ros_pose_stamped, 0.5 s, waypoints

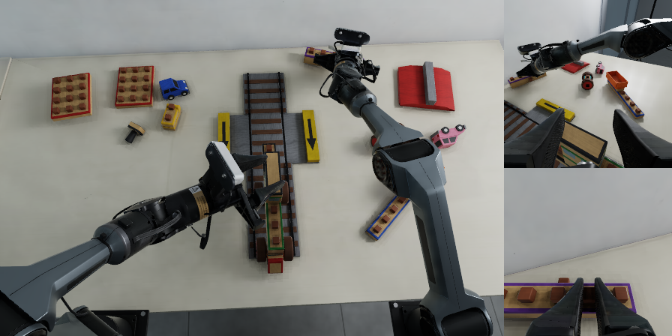R 676 -240 47, 83 -25 -50, -29 -96 0, 13. L 261 -2 210, 46 -85 -25, -88 -47 -1, 55. Camera -25 34 827, 43 -1 -90, -3 -100 0
right_pose: {position: {x: 0.6760, y: -0.2401, z: 0.0466}, orientation: {x: 0.858, y: -0.128, z: 0.492, w: 0.074}}
right_gripper: {position: 0.0131}
left_pose: {position: {x: 0.2607, y: -0.0018, z: 0.2098}, orientation: {x: 0.678, y: -0.409, z: 0.527, w: 0.309}}
left_gripper: {position: 0.0548}

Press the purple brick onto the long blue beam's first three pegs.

right_pose: {position: {x: 0.6742, y: -0.2450, z: 0.0872}, orientation: {x: 0.857, y: -0.111, z: 0.498, w: 0.072}}
right_gripper: {position: 0.0000}
left_pose: {position: {x: 0.2605, y: -0.0017, z: 0.2097}, orientation: {x: 0.678, y: -0.409, z: 0.527, w: 0.309}}
left_gripper: {position: 0.0559}
